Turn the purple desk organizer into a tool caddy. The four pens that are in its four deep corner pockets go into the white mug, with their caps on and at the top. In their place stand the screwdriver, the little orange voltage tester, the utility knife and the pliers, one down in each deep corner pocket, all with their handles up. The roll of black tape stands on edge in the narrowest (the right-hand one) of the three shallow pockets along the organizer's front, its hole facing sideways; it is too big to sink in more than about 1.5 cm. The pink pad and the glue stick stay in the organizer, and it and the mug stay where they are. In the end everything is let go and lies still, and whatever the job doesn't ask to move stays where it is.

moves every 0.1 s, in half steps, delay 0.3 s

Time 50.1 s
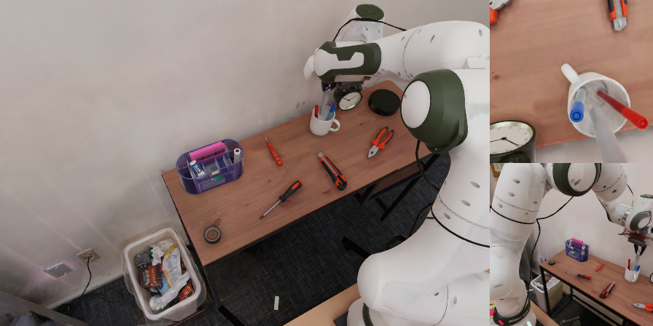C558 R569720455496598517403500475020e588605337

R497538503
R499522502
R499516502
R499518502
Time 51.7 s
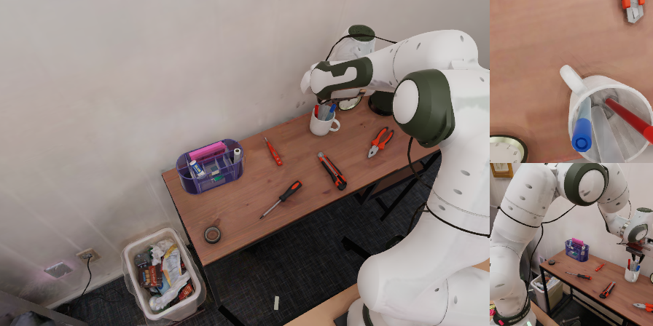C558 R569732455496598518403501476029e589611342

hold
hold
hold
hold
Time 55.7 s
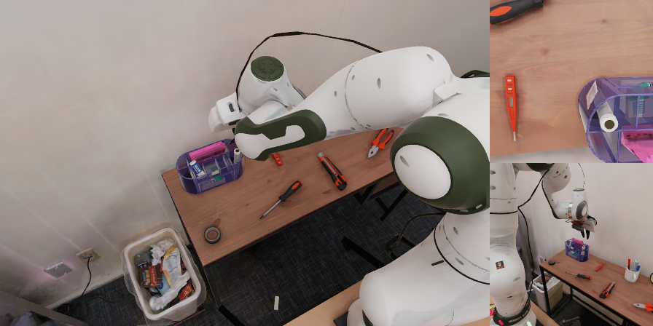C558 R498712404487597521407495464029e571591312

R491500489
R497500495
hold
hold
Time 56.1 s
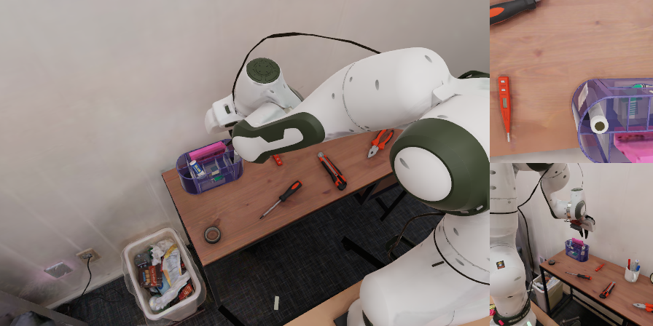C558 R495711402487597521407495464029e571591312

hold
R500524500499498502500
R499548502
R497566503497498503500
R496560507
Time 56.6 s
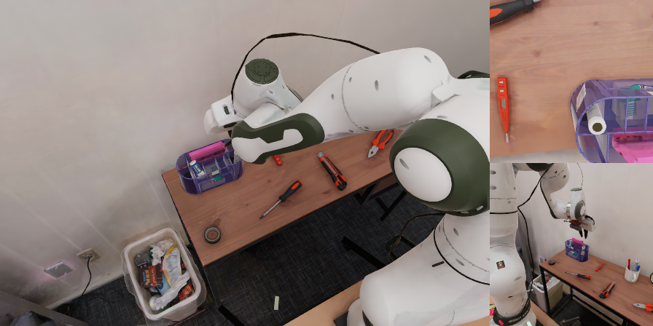C558 R495712402487597521407495464029e571592313

R495528505
R495524503499500502500
R498528501
R498536501
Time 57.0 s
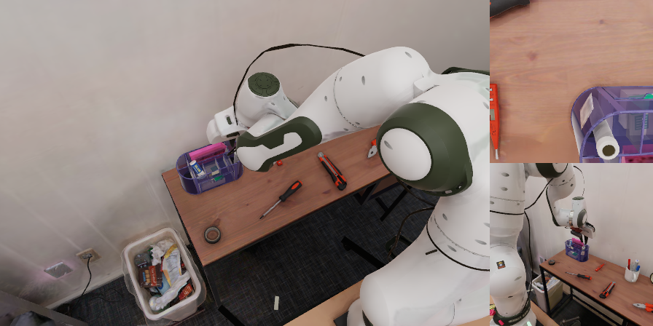C558 R495723402486597519407494463029e569595320

R497528503
R495516503
R497514503
R498516501
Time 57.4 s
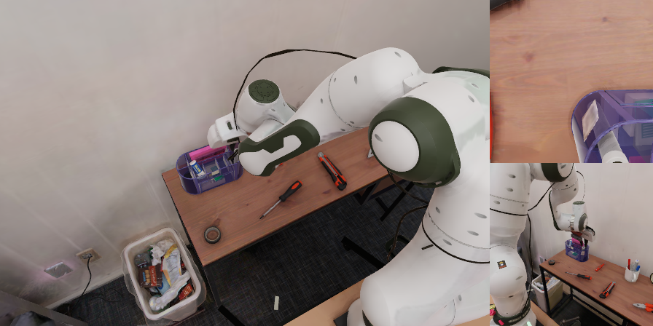C558 R495729402485597518407493463029e568598324

R499510502
R498510501
R498512501
R498514501
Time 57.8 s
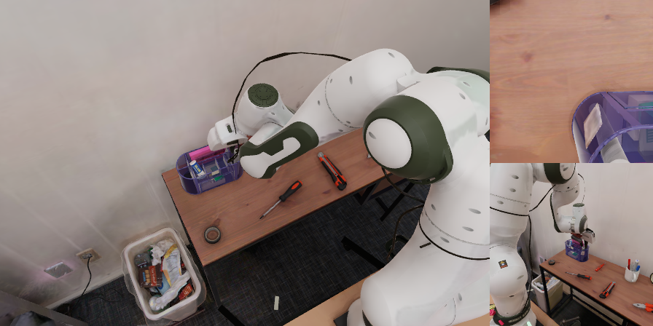C558 R495732402485597518407493463029e567599326

R498508501498500501470
R498502501498500499470
R498500501500500500480
R498500501500500500480
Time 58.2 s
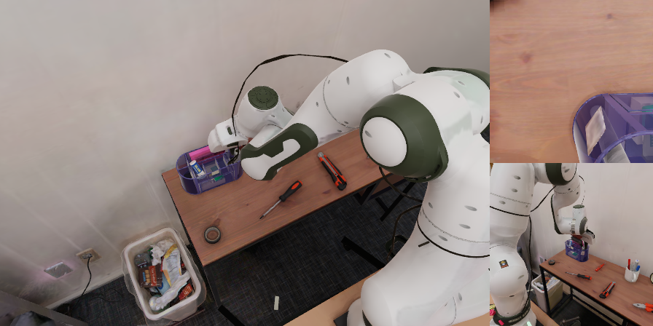C558 R495734402485597518407493463025e567600327

R498502499500500500480
hold
hold
hold
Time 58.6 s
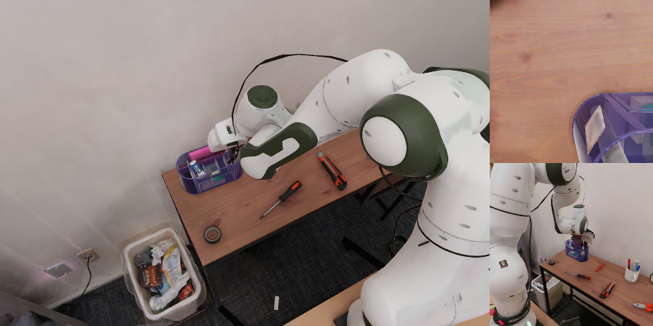C558 R495734403485597518407493463020e567599326

hold
R499474502
R500446500
R502412499
R504398495
R504396495
R504398495
R512406501500500500490
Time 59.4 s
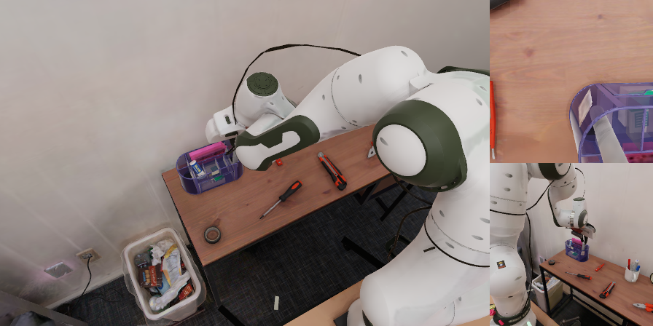C558 R494721403485597519407493463020e569595320

R523412506502502501490
R543442516502502499490
R550468522502502499490
R559492529
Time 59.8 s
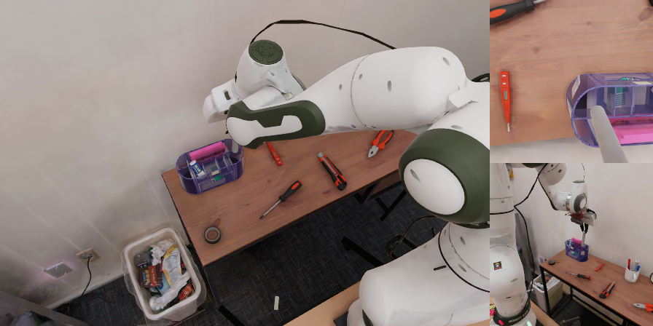C558 R496698404485597520407493464020e572589306

R560500529502502499490
R561500527
R559502527504502499490
R559502529
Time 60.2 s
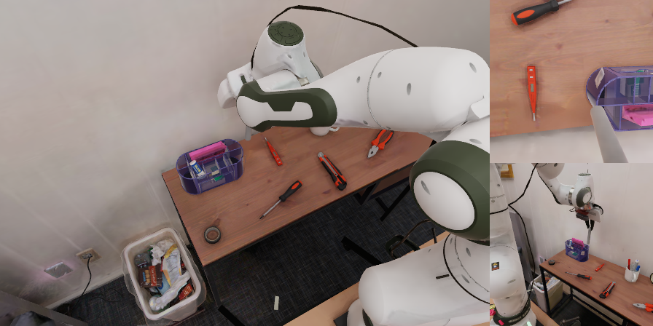C558 R508693410486597522406494466020e574587302

R561504527504502499490
R559502527
R559504527504504499490
R559504529
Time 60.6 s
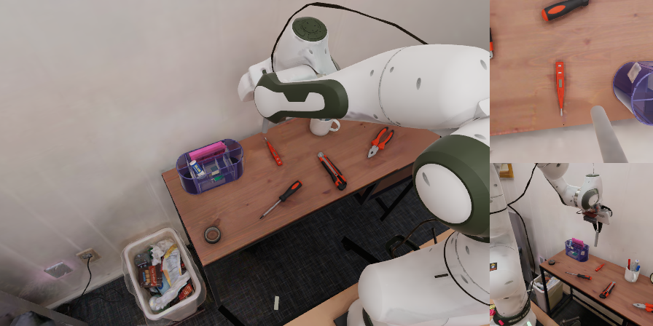C558 R521694417487596524406496467020e576587302

R557506528
R558506530502502501490
R557504532504502501490
R558504530504502499490
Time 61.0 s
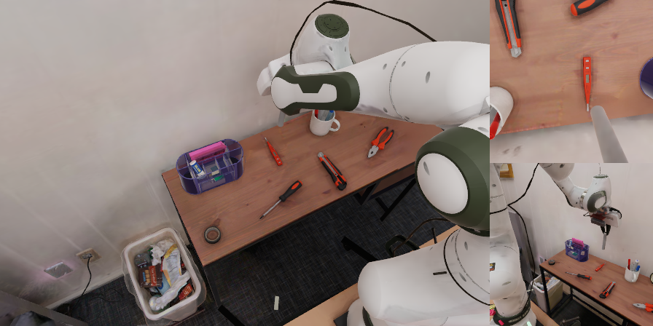C558 R533695423488596526405497469020e578587303

R556504530
R557504532502502499490
R557504532502502501490
R558504530504502499490
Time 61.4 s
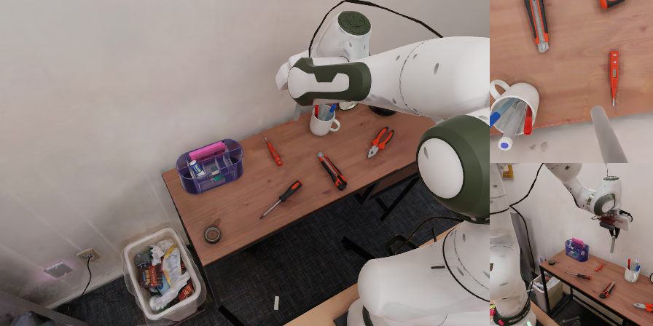C558 R544695429489595529404498471020e579588306

R556504530
R531504517
R527504516502502501490
R529502514
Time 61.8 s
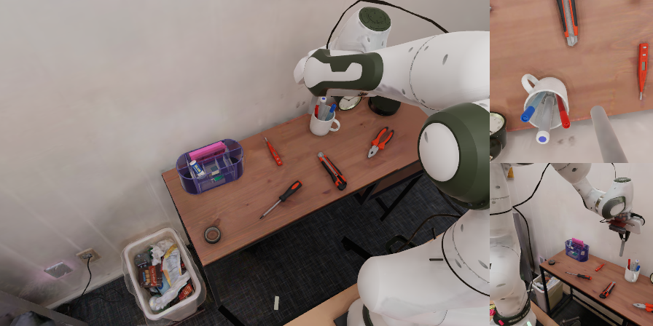C558 R557696436490595531404499473020e582589309

R540502519
R522502512
R512500509
R513500506502502501490
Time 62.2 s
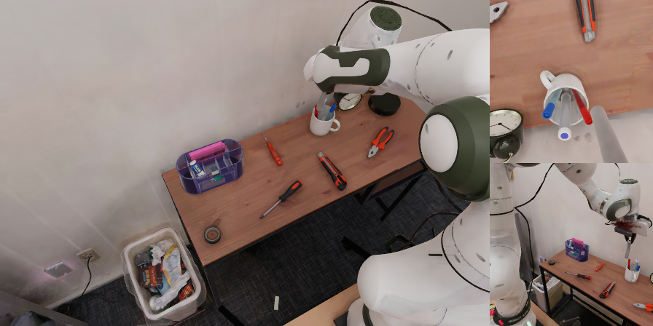C558 R564697439491594533403500474020e583590311

R521502508
R517502507
R512502508
R512500508
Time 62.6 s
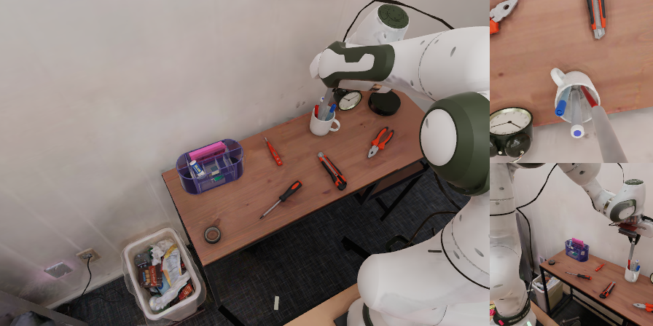C558 R569697442491594533403500475020e584590313

R513502506
R511500505
R505500504
hold
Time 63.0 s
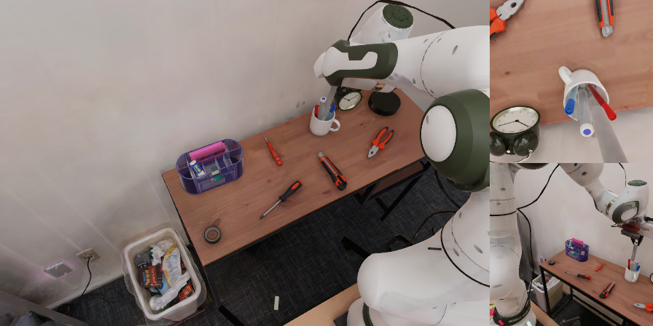C558 R571698443491594534403500475020e585591314

hold
hold
hold
R501526498501500498490
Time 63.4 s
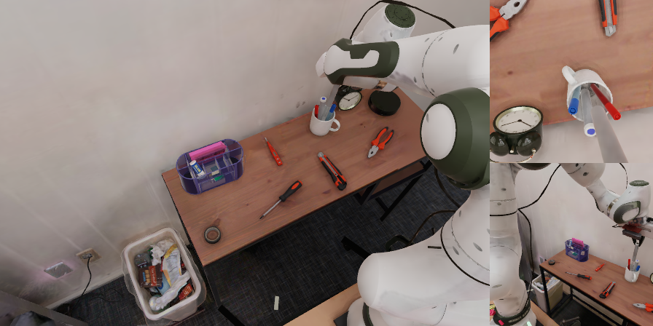C558 R572698444491594534403500475020e585591315

R501554496
R501574498
R499570502501502496490
R499560502
R500562500
R502538501
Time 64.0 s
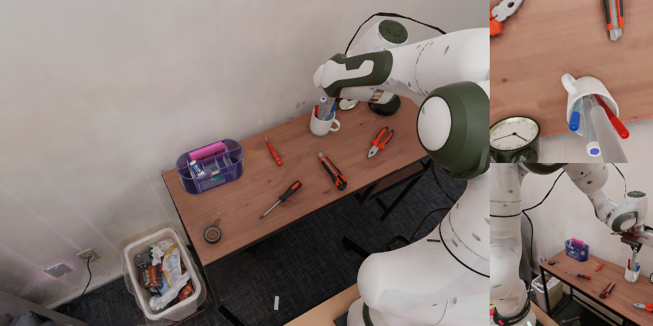C558 R572711443492594533403501475020e586594321

R503532503
R499530502e518514519
R500540500e520518526
R503536503
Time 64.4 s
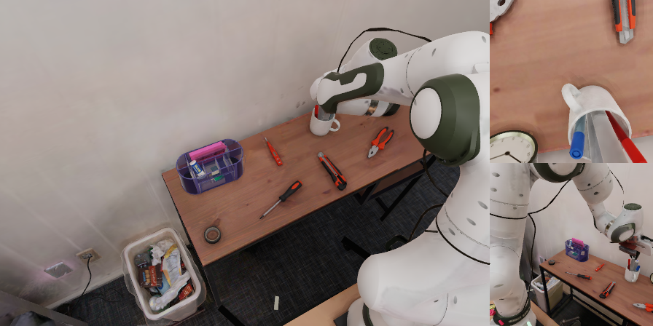C558 R572720443493594533403502476020e587598327

R499522502
R496514501
R500516500
R504512501
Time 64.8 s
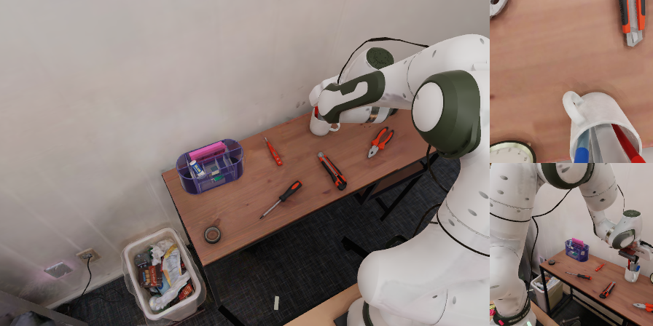C558 R572727443493594533403502476020e590601331

R499512502
R499512502
R499516502
R499512502
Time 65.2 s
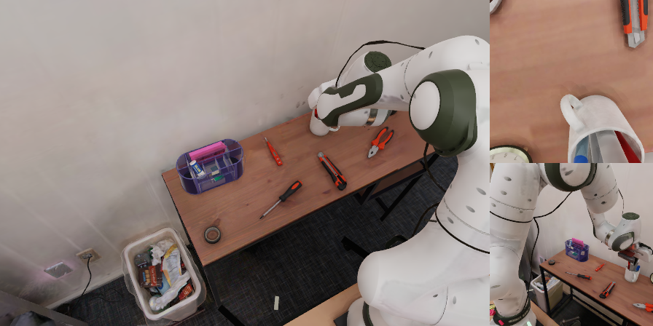C558 R572730443493594533403502476020e590602333

R499504502501500498514
R500500500501500498510
R500500500500500500506e510500501
Re513500499
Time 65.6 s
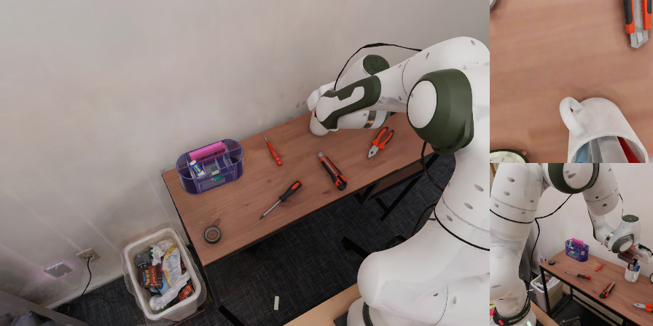C558 R572732443493594534403502475021e590603334

hold
hold
R496500499
hold
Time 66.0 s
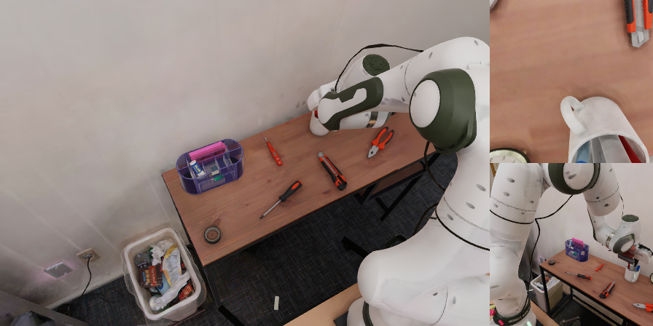C558 R573732443494594534403502476029e591603334

hold
hold
hold
hold
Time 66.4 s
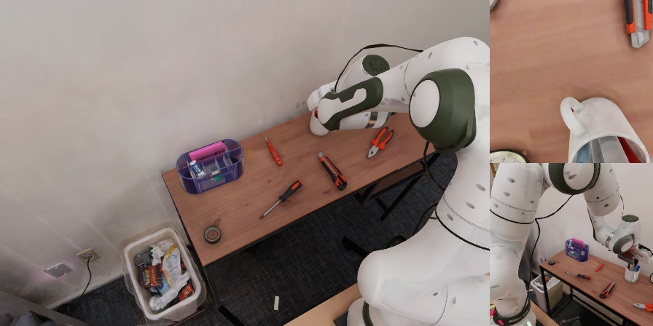C558 R572732443494594534403502476029e591603334

hold
hold
hold
hold
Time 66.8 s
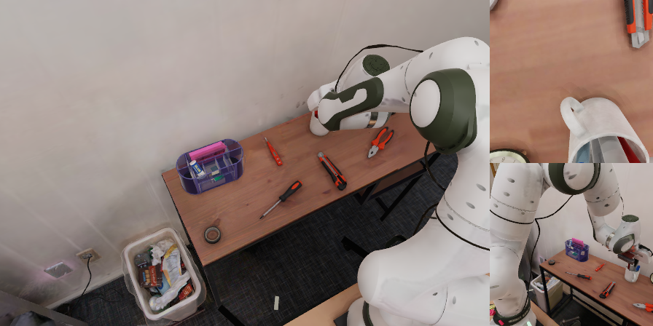C558 R572732443494594534403502475029e591602333

hold
R500468500
R500434500498502499500
R493426481484514504500
R485444465473522507500
R475486454471524509500
R476512446473526509500
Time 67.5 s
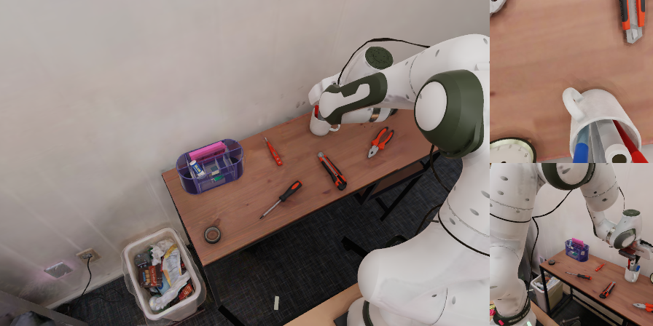C558 R572724443494594532402501478029e591600330

R471528440473524509504
R472524443473524509500
R474520443473524509500
R472520445473524509500
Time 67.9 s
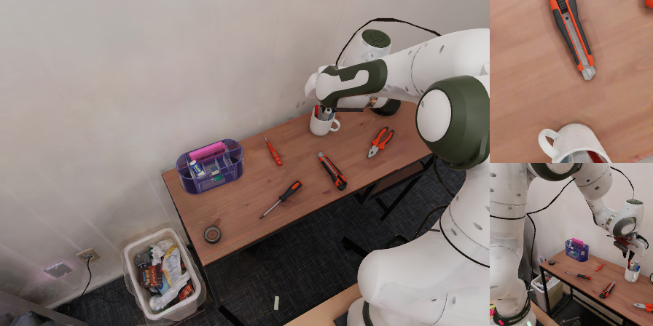C558 R567722432492599513400492498030e588596324

R470524444473524509500
R470524444473524509500
R472526445475524510506
R472524445475524510506
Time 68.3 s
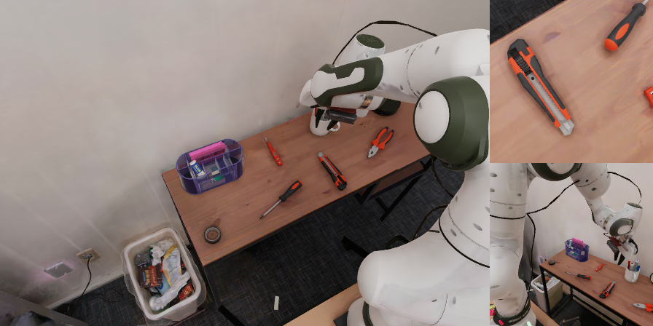C558 R562727420487599495403488519032e587596325

R469526446473526509500
R471528448472526511500
R472532451472524511500
R474532449473524509500
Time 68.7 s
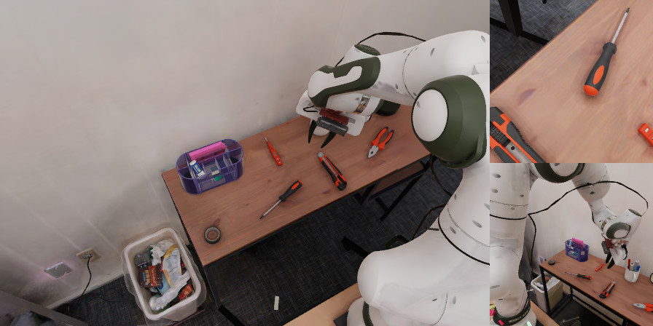C558 R556733407478595478409488540038e587597326

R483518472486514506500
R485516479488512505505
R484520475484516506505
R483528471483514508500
